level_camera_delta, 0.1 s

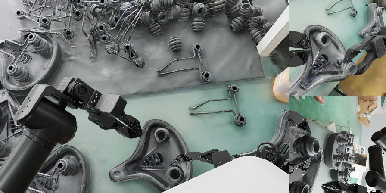R 85 788 30, -95 26 -16, -18 -4 98, 50. L -19 783 148, 64 71 -30, -43 0 -90, 0. Camera 908, 0 95 32, 100 0 0

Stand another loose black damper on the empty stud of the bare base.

R502506500500500500459 L500500500500500500501
